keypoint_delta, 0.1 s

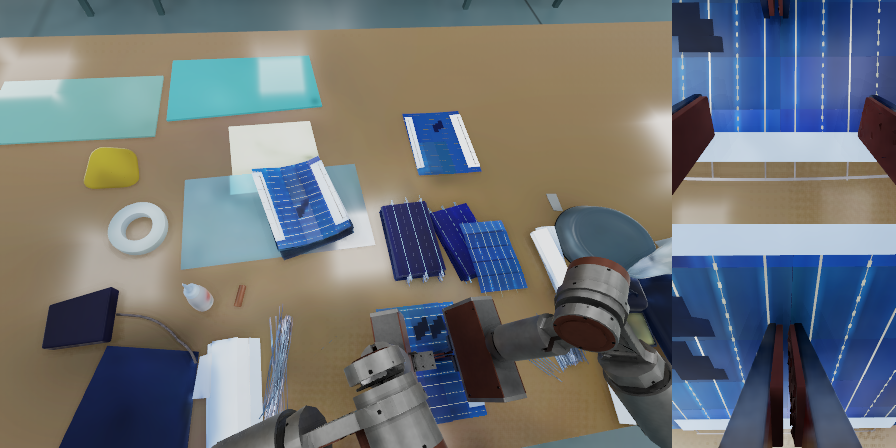R 239 660 45, -25 97 -4, 13 -1 -99, 2. L 163 633 29, 35 94 5, 13 0 -99, 71. Camera 676, 5 89 44, 100 -5 0

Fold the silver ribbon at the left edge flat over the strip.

R500500500500500495499500504 L496503502485505501486506492
